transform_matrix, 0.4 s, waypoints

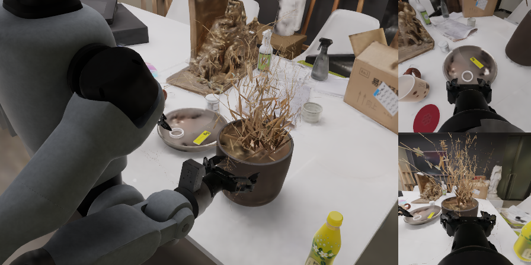R 311 -222 212, 96 14 -22, 15 -99 0, 102. L 417 228 62, 54 -26 -80, -42 -91 0, 78. Camera -234 -636 806, 55 59 -59, 73 -68 0
right matrix: 0.220 0.147 0.964 0.311 0.036 -0.989 0.142 -0.222 0.975 0.004 -0.223 0.212; gripper: 0.102
left matrix: 0.725 -0.423 0.543 0.417 -0.336 -0.906 -0.256 0.228 0.601 0.003 -0.799 0.062; gripper: 0.078

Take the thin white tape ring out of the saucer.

left matrix: 0.725 -0.424 0.543 0.440 -0.337 -0.906 -0.256 0.215 0.600 0.003 -0.800 0.019
